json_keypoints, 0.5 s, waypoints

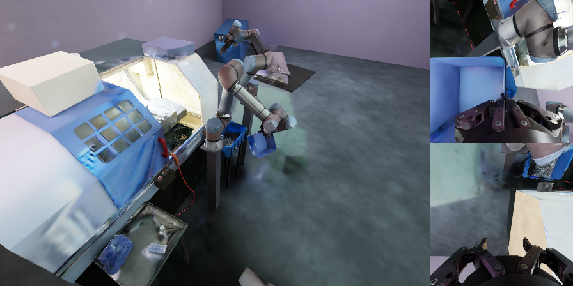R 378 -444 418, 47 1 -88, -2 100 0, 88. L -297 181 131, 67 -25 -70, 60 -37 71, 4. Camera -584 1388 1117, 36 -64 -68, -87 -50 0
{"right": {"points": [321.3, -445.5, 524.0, 379.1, -497.6, 418.0, 376.4, -390.1, 418.3]}, "left": {"points": [-376.8, 210.9, 214.8, -289.3, 176.2, 139.3, -303.9, 185.0, 122.2]}}

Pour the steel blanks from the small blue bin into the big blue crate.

{"left": {"points": [-478.7, 380.7, 162.5, -417.6, 330.7, 71.6, -426.3, 344.8, 60.2]}}
